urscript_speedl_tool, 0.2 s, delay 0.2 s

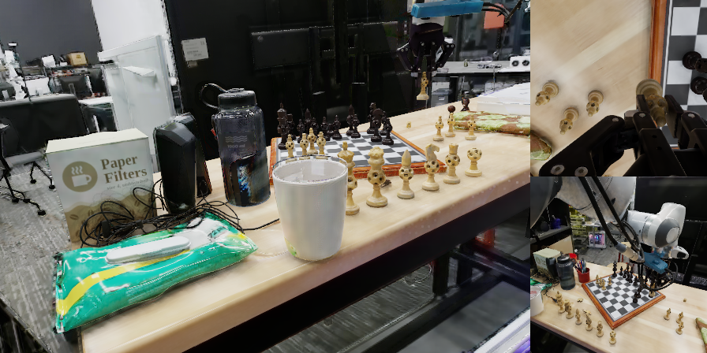R 389 97 901, -1 100 -3, -100 -1 5, 21. Camera 266, -3 33 94, 100 9 0

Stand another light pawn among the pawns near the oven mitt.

speedl(in_tool([-0.009, -0.082, 0.048, 0.00, 0.01, 0.01]), a=5)
rq_move(255)
